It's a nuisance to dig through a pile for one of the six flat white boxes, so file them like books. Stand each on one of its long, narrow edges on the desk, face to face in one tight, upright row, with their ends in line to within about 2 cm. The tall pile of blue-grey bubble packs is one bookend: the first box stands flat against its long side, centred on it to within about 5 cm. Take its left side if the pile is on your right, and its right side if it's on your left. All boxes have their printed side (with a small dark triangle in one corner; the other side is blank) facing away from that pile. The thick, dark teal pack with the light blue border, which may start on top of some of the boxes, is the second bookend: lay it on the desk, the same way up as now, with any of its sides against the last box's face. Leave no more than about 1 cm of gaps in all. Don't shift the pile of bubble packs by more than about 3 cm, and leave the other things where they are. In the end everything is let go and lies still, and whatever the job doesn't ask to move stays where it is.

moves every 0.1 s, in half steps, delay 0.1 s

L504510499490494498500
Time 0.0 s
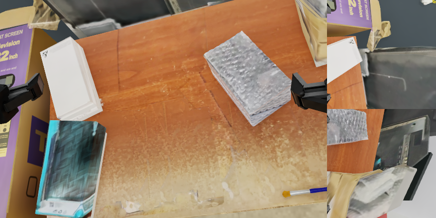C564 R524639319474558577594498533107e529633203 L385643332507559580600501491107e375639221

L511518496482490497500
L518522499472484495500
L509532498462478495500
L514542492452472493500e498480585
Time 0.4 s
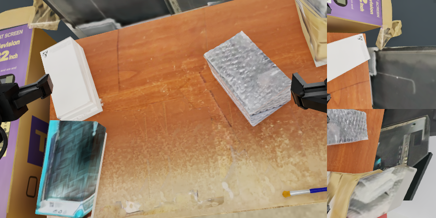C564 R524639319474558577594498533107e529633203 L389647331503568573600498498107e375638227

L521546488445468491500e425456575
L527552485437466490500e349414577
L519568475428464494500e312370590
L503582464425464500500e343356596
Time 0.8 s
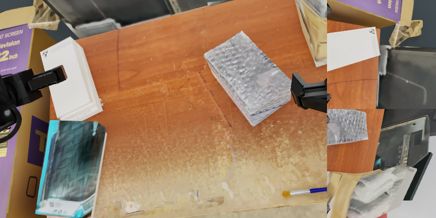C564 R524639319474558577594498533107e529633203 L396651332501583556599490512107e363630238

L493582464430464505500e398366597
L486560477449472509500e451406576
L493532493470484507500
L502510500487494502500
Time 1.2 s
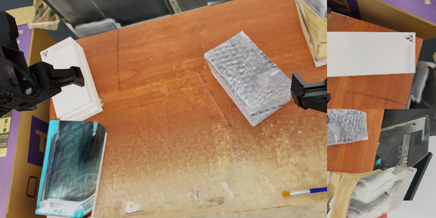C564 R524639319474558577594498533107e529633203 L397663327494598519594499534107e346611253

hold
hold
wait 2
R478492508499500506493 L496520511
R456486518495500513493 L492542523
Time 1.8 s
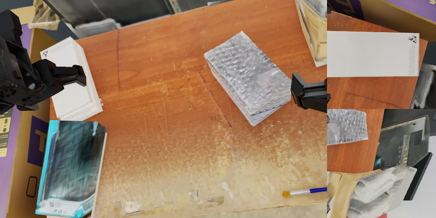C564 R523639319474558577594499533106e528633205 L397665327494599516593500536107e346609256

R420470534494498521479 L493552515500500500494
R398460544495496528483 L497552506500500500494e498492508
R387454550504492531473 L500532498500500500495e492484509
R433468530497498518481 L494508499
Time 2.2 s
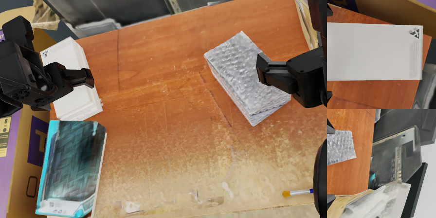C564 R507634325463556574593516534083e524637219 L397674330494599516593499536102e347609257

R434474526488500518489e577478568
R408468535481500525483e578474590 L500500500500502500469
R383448547479502535485e539480617 L500500500500500500469e492482509
R354430551479500547480e505486625 L500500500500500500477e492480511
